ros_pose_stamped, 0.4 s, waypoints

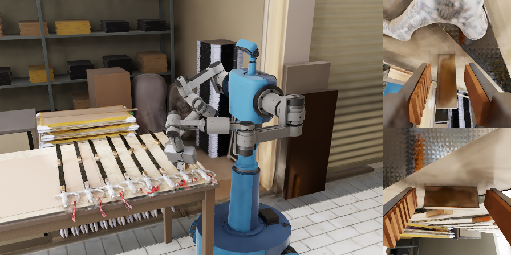R 409 -166 19, 53 -38 -76, 57 82 -2, 53. L 428 170 32, -35 -49 -80, 81 -59 0, 26. Camera 950 1673 806, -32 -88 -34, -94 35 0
right_pose: {position: {x: 0.4088, y: -0.1657, z: 0.0185}, orientation: {x: 0.276, y: 0.896, z: -0.111, w: 0.330}}
right_gripper: {position: 0.0535}
left_pose: {position: {x: 0.4281, y: 0.1698, z: 0.0322}, orientation: {x: 0.846, y: 0.429, z: -0.281, w: 0.146}}
left_gripper: {position: 0.0263}

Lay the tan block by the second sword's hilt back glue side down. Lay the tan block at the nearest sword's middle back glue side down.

right_pose: {position: {x: 0.4094, y: -0.1662, z: 0.0228}, orientation: {x: 0.279, y: 0.903, z: -0.104, w: 0.310}}
right_gripper: {position: 0.0522}
left_pose: {position: {x: 0.4257, y: 0.1670, z: 0.0318}, orientation: {x: 0.863, y: 0.438, z: -0.223, w: 0.114}}
left_gripper: {position: 0.0250}
